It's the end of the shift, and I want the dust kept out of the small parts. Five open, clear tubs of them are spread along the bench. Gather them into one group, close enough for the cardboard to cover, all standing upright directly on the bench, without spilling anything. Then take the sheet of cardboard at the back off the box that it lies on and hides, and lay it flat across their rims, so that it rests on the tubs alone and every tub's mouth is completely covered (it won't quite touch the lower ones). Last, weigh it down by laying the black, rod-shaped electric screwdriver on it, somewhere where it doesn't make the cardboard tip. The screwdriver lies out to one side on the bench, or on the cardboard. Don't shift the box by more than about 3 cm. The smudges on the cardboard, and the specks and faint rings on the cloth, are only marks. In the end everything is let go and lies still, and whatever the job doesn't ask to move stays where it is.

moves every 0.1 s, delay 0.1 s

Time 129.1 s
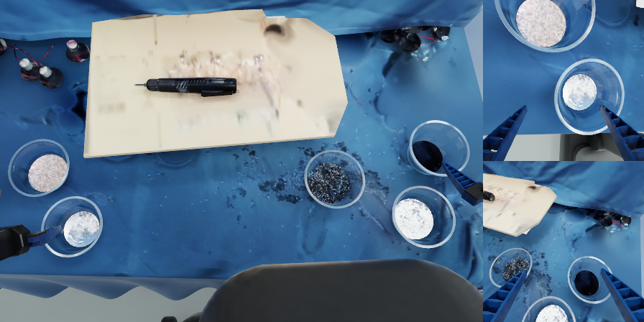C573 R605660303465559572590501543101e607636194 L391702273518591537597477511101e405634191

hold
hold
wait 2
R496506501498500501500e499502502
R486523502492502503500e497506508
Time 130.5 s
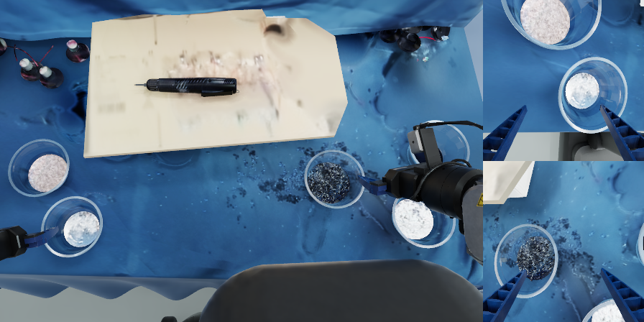C573 R576699303469586540594524522101e599645211 L390702273518591537596476512101e405633191

R489506500e497502505
R498501500
hold
hold
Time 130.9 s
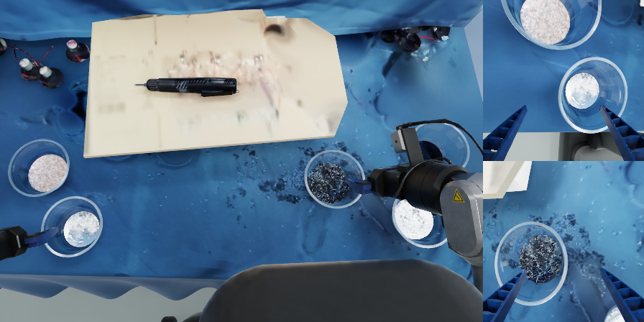C573 R572701303469588537595524521101e598646214 L390702273518591537596476512101e405633191

hold
R499504501500500500472 L501505502500500500467
R497508503500500500472 L503511504500500500467
R496510504500500500484e508495504 L504514506500500500480e495497504
R495509504e512493504 L504514506e493495504
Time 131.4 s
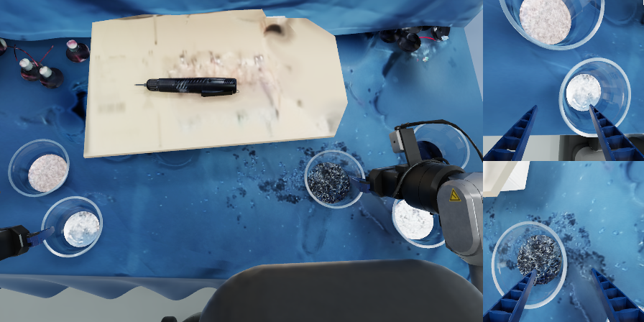C573 R571703304469588537595524520074e598646214 L390705274518591537596476512070e405634192

R497511503500499499460 L503513504499500500460
R495511504500500500460 L504513504499500499460
R495511505500500500466 L503511506500500500472
R495510505500500500485e502498506 L503511505500500500491
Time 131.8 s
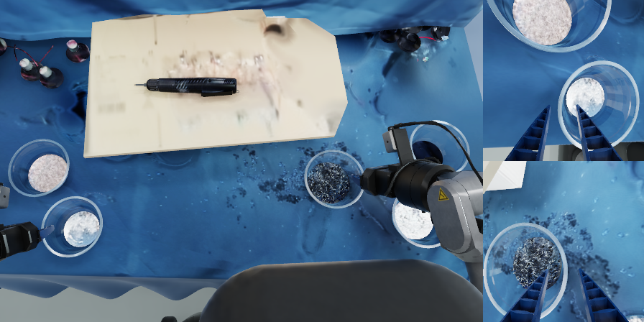C573 R570708305470588537595524520036e600645216 L391710276518591537596476512032e404633194

R496509505500500500495e504497506 L504510505
R497508503 L503509504e498500504
R497507503 L503508504e498499503
R498504502500500500474 L502504501500500500474
